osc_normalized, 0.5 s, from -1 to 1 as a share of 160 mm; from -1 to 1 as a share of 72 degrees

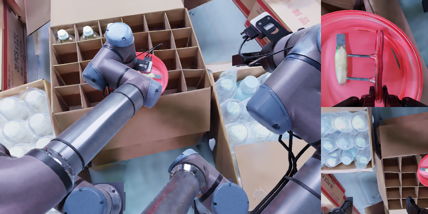R 370 -274 770, 48 0 -88, -2 100 -1, 88. L 458 100 476, 0 1 -100, -97 22 0, 15. Camera 36 -1 1291, 36 -2 -93, -3 -100 1

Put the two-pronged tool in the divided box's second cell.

[0.000, 0.000, 0.000, 0.000, 0.000, 0.000, -1.00, -0.002, -0.003, 0.198, 0.000, 0.000, 0.000, 1.00]
